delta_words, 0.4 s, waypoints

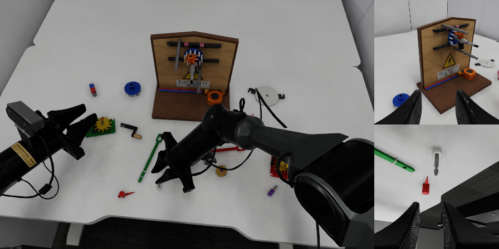R -66 616 216, -62 75 -22, 39 5 -92, 20. L -217 483 305, 62 17 76, 78 0 -63, 31. Camera 702, 0 87 50, 100 0 0

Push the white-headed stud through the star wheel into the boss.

R right 3 down 29 away 5 tipaway 4 ccw 18 tipright 12 open 1 L right 0 cw 1 open 1
